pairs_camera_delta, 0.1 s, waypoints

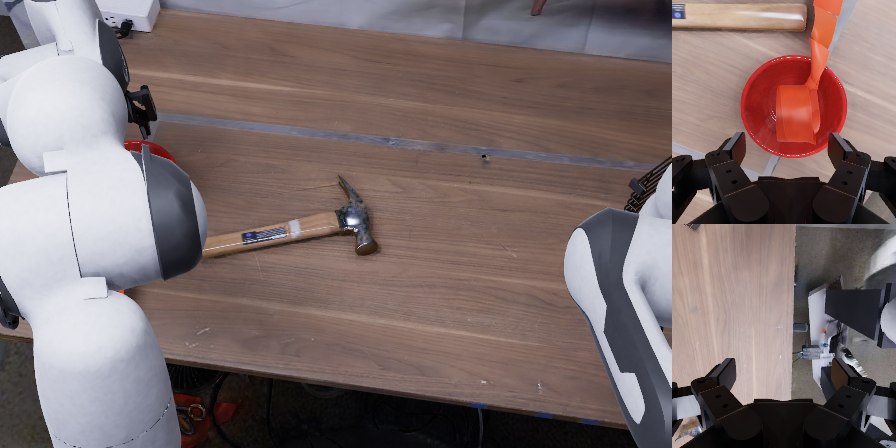R 345 106 1013, -3 51 86, -14 85 -51, 85. L -343 -138 1320, 3 48 88, -97 22 -9, 72. Camera 1241, 0 -51 -86

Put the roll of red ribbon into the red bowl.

R: position x=+0 y=+0 z=+0 | L: position x=-3 y=+0 z=-7 rotation rx=-1.8 ry=-1.3 rz=+0.0 grip=-1
